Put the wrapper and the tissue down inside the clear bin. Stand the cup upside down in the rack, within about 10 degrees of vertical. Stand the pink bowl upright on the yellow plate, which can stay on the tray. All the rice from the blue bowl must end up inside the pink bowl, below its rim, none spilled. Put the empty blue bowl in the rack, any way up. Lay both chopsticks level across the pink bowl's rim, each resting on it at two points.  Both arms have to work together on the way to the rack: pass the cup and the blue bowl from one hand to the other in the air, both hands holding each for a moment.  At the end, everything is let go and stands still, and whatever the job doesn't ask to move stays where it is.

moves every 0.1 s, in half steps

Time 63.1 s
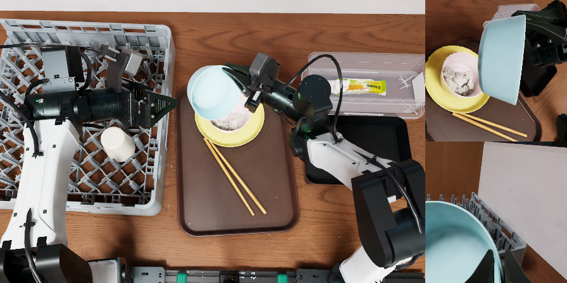C571 R506666345414496551551485585007 L476664326579548537561441446090

R495516486479488506494 L521504492492506485500
R497518492486494503494 L513506493495504492500
R500518498488498501494 L509508493496502496500
R500518500490500501494 L509510493
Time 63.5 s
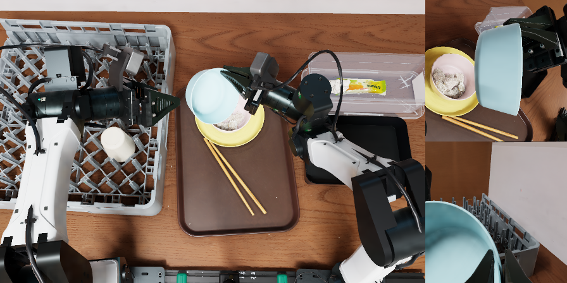C571 R505666344412496547547490588007 L477663326581546536558438447090

R502514502494500501494 L507510493
R502514502 L505510493
R502510500 L503510494
R500506498 L502508496
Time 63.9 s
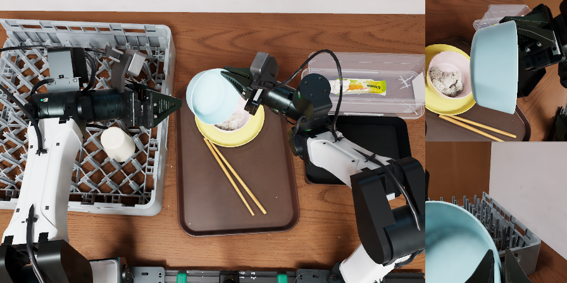C571 R505668344412497547547493588007 L478664325582546534557437448090

R500504498 L502504498
R500504498
R500504498
R500504498
R500504498
R500504498
R500504498
R500504498
R500504498
R500502496 L518508502
